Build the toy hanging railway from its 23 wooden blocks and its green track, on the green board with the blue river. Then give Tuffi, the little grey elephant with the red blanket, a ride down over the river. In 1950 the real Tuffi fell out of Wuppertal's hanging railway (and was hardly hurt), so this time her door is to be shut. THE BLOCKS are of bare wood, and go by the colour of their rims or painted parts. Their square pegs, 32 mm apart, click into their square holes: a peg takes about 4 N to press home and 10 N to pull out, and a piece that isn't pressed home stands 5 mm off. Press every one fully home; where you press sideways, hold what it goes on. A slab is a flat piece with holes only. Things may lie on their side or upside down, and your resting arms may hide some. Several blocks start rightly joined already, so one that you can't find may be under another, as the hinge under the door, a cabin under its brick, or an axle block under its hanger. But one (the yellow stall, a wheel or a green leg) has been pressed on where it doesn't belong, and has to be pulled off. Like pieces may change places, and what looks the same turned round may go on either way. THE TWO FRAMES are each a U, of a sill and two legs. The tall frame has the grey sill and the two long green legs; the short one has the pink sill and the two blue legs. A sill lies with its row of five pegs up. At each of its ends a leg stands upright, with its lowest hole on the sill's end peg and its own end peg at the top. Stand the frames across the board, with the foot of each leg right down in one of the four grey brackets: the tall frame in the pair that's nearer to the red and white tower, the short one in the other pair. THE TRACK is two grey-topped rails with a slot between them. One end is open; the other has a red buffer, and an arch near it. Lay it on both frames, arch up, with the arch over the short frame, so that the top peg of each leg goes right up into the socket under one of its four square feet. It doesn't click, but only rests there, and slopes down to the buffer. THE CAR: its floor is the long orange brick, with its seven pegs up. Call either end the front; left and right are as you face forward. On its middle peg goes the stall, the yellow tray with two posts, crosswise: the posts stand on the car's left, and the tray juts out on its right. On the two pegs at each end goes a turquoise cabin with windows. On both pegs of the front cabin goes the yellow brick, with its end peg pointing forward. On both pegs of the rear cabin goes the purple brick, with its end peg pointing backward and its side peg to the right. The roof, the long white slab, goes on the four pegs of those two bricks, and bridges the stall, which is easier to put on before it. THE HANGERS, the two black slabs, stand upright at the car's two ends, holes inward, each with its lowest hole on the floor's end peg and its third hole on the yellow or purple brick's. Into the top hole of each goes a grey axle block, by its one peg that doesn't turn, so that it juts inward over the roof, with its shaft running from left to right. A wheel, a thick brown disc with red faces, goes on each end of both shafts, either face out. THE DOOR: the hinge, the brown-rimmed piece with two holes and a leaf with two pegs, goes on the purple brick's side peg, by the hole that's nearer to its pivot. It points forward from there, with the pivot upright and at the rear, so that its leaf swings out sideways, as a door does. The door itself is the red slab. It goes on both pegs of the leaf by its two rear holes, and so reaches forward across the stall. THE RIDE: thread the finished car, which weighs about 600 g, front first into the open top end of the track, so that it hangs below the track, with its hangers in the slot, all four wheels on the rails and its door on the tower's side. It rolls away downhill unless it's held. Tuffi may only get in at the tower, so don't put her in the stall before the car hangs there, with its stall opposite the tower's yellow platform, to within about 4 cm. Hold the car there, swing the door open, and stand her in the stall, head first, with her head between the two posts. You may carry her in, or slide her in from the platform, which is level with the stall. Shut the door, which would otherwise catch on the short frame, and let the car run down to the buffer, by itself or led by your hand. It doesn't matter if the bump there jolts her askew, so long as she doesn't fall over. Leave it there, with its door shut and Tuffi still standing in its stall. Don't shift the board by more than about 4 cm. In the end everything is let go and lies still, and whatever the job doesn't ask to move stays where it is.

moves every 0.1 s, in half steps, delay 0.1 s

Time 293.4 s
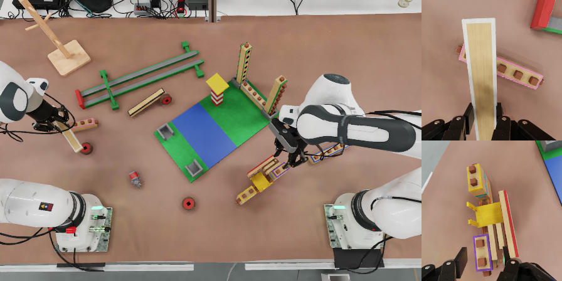C569 R561723312475590464454522586052e635590263 L349732349509599492581497559031e360590264

R541520570462512522500 L558478517508544506490
R531522566466510520500 L552480513508538506490
R533528574464510520500 L560478517508544506490
R533532576462512520500 L566478519508548506490
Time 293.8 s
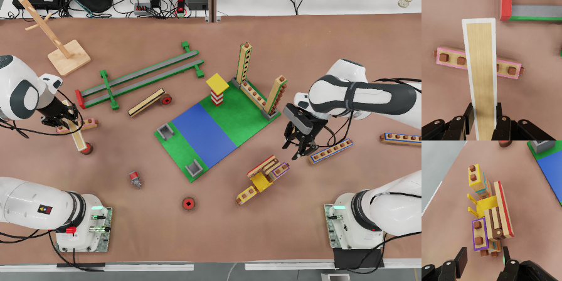C569 R569723320465581452456531584052e633590273 L357731351506599492590498543031e361590264

R529536572462510520500 L572478521508554506490
R525540568466510520500 L578478525508558506490
R517540558472508518500 L578476527508560506490
R510538548476508516500 L578476529508560506490
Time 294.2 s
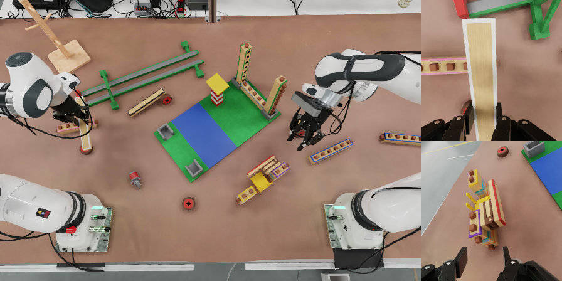C569 R575724328457569442457541581052e628592289 L369730353503600492598498519031e362590265

R502530532484506512500 L576478529508558506490
R498522520490504508500 L576480527508558508490
R496516512494504506500 L576482525506558508490
R496512508496504506500 L576484525506560508490
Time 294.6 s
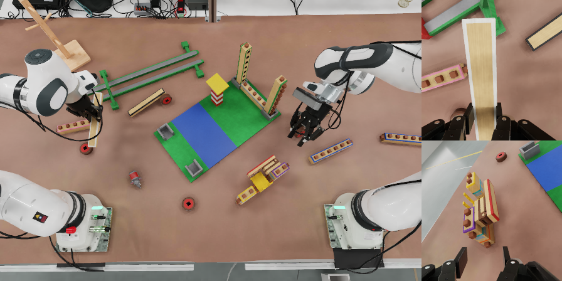C569 R576727332454563438457545578052e625595299 L381728356501600494600499491031e362590266

R496510506498504506500 L576486525504560508490
R498512506498504506500 L576488525504560508490
R500512506 L578490525504558508490
R502512504 L580490523502558508490
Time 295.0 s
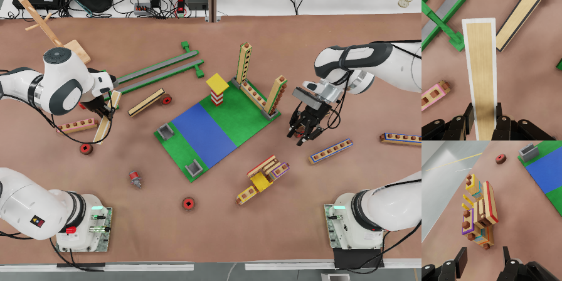C569 R575727333453562438457545578052e625595300 L394726358498600496593500463031e364589268

R502510504 L584492521502558508490
R500506502 L586492519502558506490
L588492517502558506490
R496496500 L590490513502558506490
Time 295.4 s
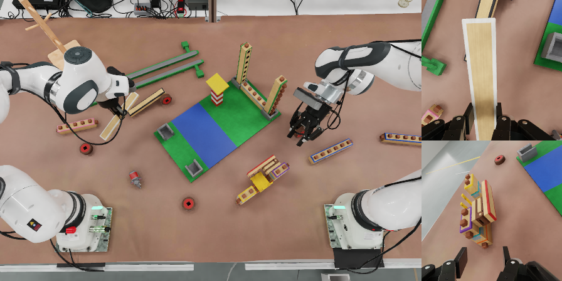C569 R576729333451561438457545578052e625596302 L406725359496600498579502438031e367589271

R496494500 L592490511502558504490
R498496498 L594488509502556504490
R498496496 L594490507502556504490
R500498496 L596490505502556502490
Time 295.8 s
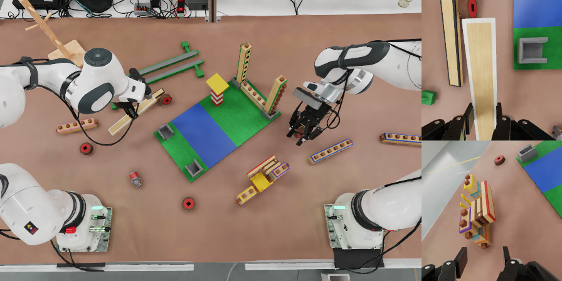C569 R575729334451561438456545578052e625596303 L420724359494600501558504419031e371589274

R500498496 L570492507502540502490
L566492505502536502490
L560492505502534502490
L560492505502534500490
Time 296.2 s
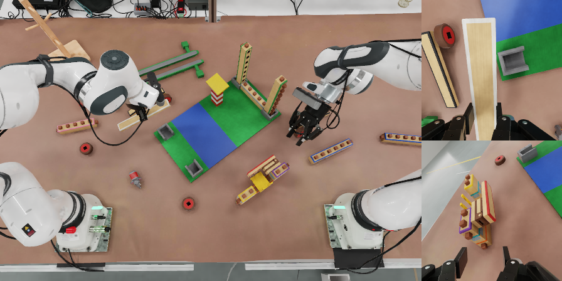C569 R575729334451561437456545578052e625596303 L430723358493600503539505408031e374590276

L546492506500524500490
L542494504500522500490
L538494506500520500490
L536494504500518500490
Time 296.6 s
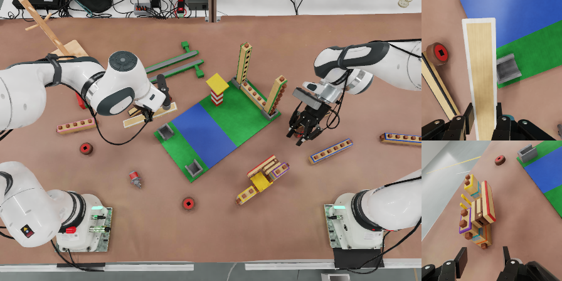C569 R575729334451561437456545578052e625596303 L436722358494600504526506404031e376590277

L536494502502516500490
L534494502502514500490
L532494502502514500490
L530494504502514500490
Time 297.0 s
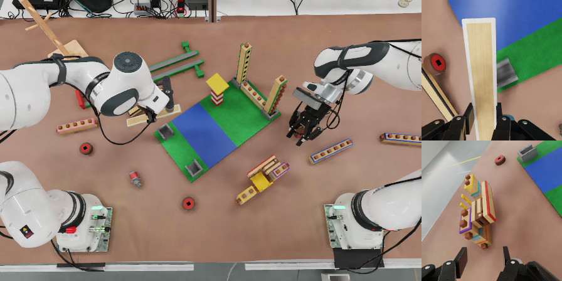C569 R575729333451561437456545578052e625596302 L440722357494600505519506402031e377590278

L530494506500514500490
L524496506500510500490
L518496508500506500490
L514496506
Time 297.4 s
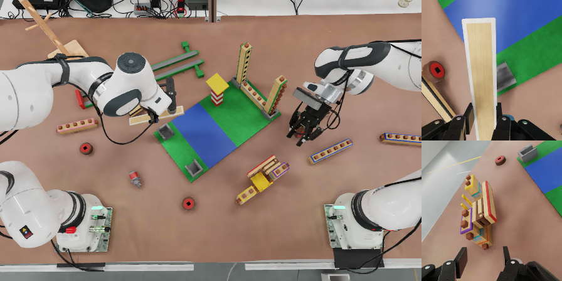C569 R575729333451561438456545578052e625596302 L442722357494600505514506401031e378590278

L512496506
L512496506
L510496504
L506498504
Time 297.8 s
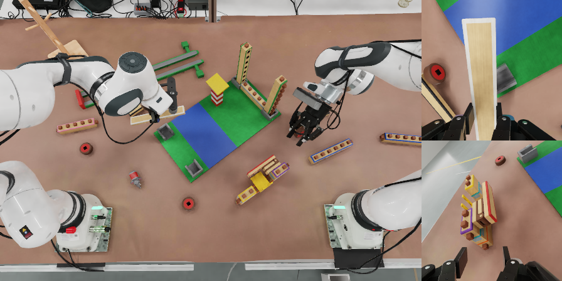C569 R575729333451561438457545578052e625596302 L443721357494600505513506401031e379590278

hold
hold
L496500502
hold
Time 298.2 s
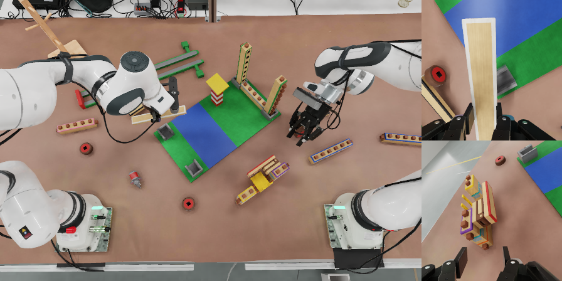C569 R575729333451561438457545578052e625596302 L444721358494600505513506401031e379590279

hold
hold
hold
L526496492502516500490
L554492487502534500490
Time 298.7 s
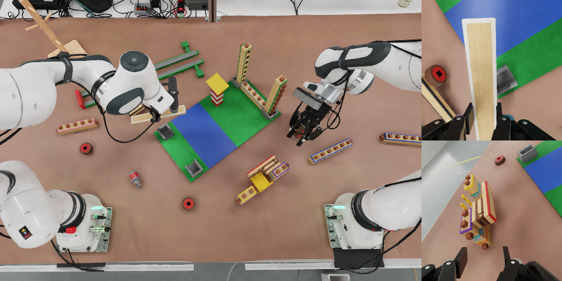C569 R575729333451561438457545578052e625596302 L444721358494600505512506401031e379590279

L578490481502546500490
L592490479502552500490
L596494479502552502490
L594496479502552502490
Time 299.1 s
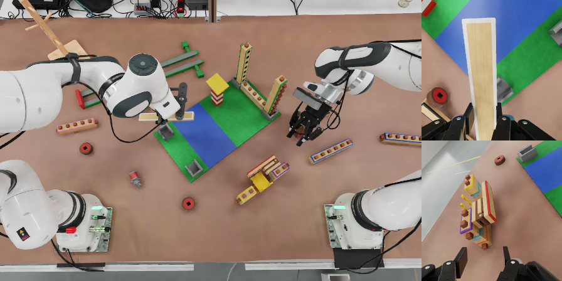C569 R575729333451561438457545578052e625596302 L454719355496600507490507401031e381590279

L592496479502552502490
L592494477502554502490
L590492475502554502490
L590492473502554500490
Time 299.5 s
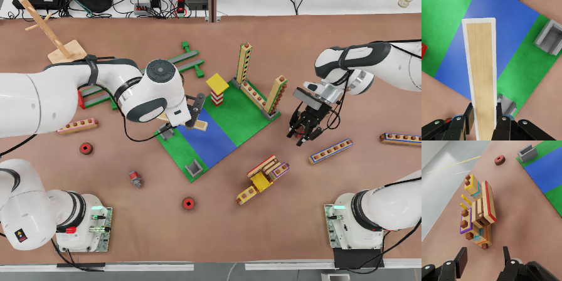C569 R575729333451561438457545578052e625596302 L468718351498600509463508408031e386591280

L590490471502554500490
L588492469504554500490
L588490467504552500490
L588490465504552500490
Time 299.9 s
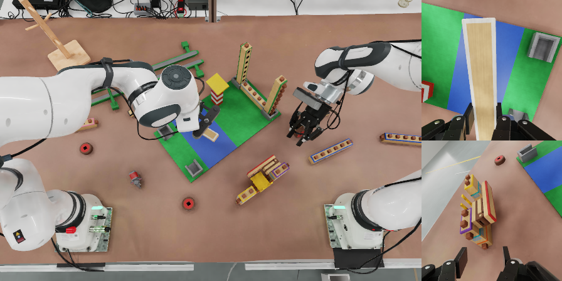C569 R575729333451561438457545578052e625596302 L481716346501599511438509422031e391592281

L590490463504552500490
L590490463504554500490
L588492463504554500490
L586492461506554500490
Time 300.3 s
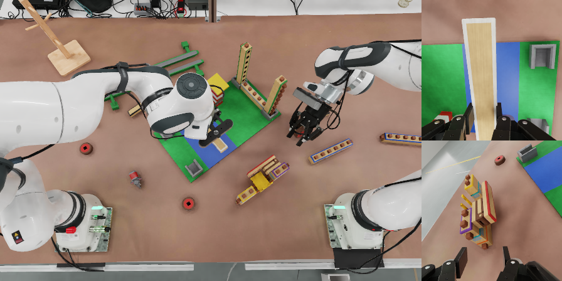C569 R575729333451561438457545578052e625596302 L493714340504599512419511442031e395594281

L584494461506552500490
L584492459506552500490
L582494459506552500490
L582494461508554500490
